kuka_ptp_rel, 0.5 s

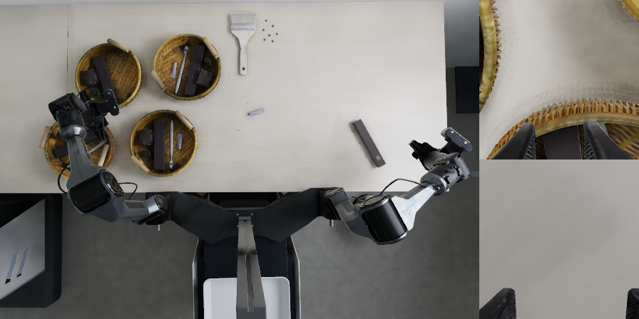R joints -63 83 -54 0 48 -20, 141 -583 152, 16 -28 -95, -70 -71 9, 56. L joints 28 102 -71 2 65 95, 296 456 131, 3 3 -100, -94 -35 -3, 24. Camera 110 2 1146, 4 1 -100, -3 -100 -1

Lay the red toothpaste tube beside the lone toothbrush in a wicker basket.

R: PTP_REL {A1 5.32, A2 0.77, A3 -0.81, A4 -0.25, A5 2.31, A6 -4.50}
R: GRIP(56.5)
L: PTP_REL {A1 -12.49, A2 -1.55, A3 2.28, A4 -0.23, A5 -1.50, A6 -8.34}
L: GRIP(24.9)
